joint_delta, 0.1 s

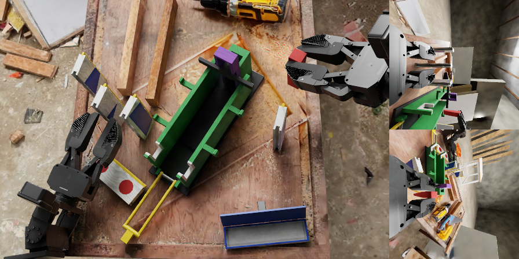R joints -13 -77 46 -114 -59 -2 1, 469 -218 163, 70 57 -42, 63 -77 0, 22. L joints -15 27 -37 -51 39 -41 -30, 526 165 68, 78 -62 0, -62 -78 0, 28. Camera 141 -52 849, 36 5 -93, -29 -94 -17

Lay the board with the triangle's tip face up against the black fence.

R500500500500500500500484 L491492498512497503499499
